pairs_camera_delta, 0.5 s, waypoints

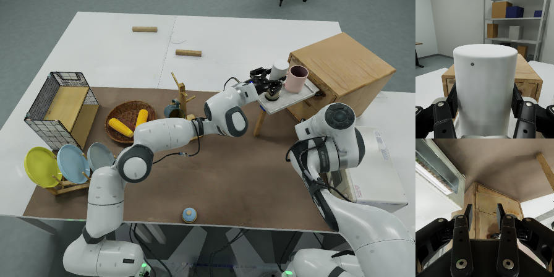R 407 -25 967, 22 9 97, -87 -43 24, 38. L 287 -260 1023, 84 -48 27, 55 69 -48, 61. Camera 1126, -1 -55 -83

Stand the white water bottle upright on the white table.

R: position x=+0 y=+0 z=+0 rotation rx=-0.3 ry=+0.3 rz=+0.4 grip=+1 | L: position x=-3 y=+7 z=+0 rotation rx=+0.0 ry=-0.3 rz=+0.0 grip=-40
